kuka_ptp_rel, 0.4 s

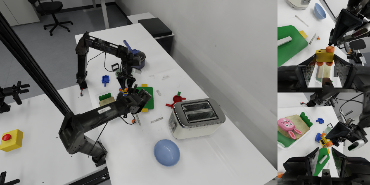R joints 18 79 60 -35 -53 -110, 265 -72 157, 8 87 -48, 53 38 76, 38. L joints -30 108 91 -61 57 22, 270 -16 139, -32 -79 -53, -69 -19 69, 54. Camera 123 -568 798, 24 58 -78, 92 -39 0

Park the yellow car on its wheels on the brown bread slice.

R: PTP_REL {A1 -1.62, A2 -7.79, A3 -8.75, A4 15.40, A5 -6.72, A6 12.77}
R: GRIP(38.7)
L: PTP_REL {A1 -0.37, A2 -9.32, A3 -3.90, A4 7.49, A5 4.22, A6 -4.86}
L: GRIP(13.6)
